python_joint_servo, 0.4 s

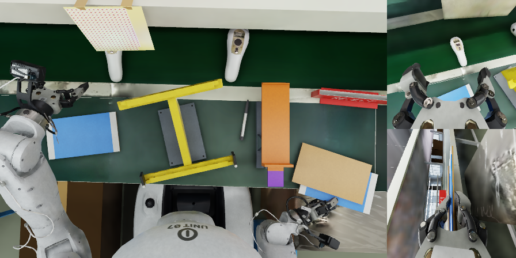R joints 47 86 -87 -93 9 -38 -59, 82 -487 14, 40 -91 -13, -19 6 -98, 9. L joints 88 -76 -113 -118 58 -25 -64, 459 350 214, 80 -21 -56, -25 -97 1, 120. Camera 298 -12 962, 3 1 -100, 0 -100 -1
right.servo_j([0.828, 1.504, -1.511, -1.627, 0.155, -0.669, -1.036])
right.gripper.move(0.009)
left.servo_j([1.531, -1.323, -1.967, -2.052, 1.004, -0.435, -1.109])
left.gripper.move(0.120)

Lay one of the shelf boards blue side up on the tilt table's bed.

right.servo_j([0.741, 1.504, -1.501, -1.678, 0.167, -0.720, -1.028])
right.gripper.move(0.000)
